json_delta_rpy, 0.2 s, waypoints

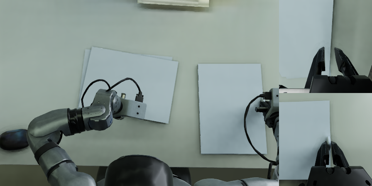R 260 -389 22, 57 2 -82, 2 -100 -1, 9. L 223 66 40, -4 -20 -98, -99 16 1, 25. Camera 109 11 992, 18 0 -98, 2 -100 0

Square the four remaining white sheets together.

{"right": {"position": {"x": 0.1, "y": 0.1, "z": 0.0}, "rotation": {"roll": 0.0, "pitch": 0.0, "yaw": 0.1}, "grip": 0.00}, "left": {"position": {"x": -2.9, "y": -21.3, "z": -1.8}, "rotation": {"roll": -4.3, "pitch": 0.4, "yaw": -1.0}}}
